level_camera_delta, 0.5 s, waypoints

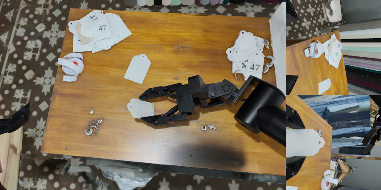R -59 818 221, -95 29 -8, -8 1 100, 59. L -394 712 237, 38 56 74, 90 -3 -44, 103. Camera 879, -7 95 31, 100 7 0

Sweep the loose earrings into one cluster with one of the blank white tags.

R419499488500495500487
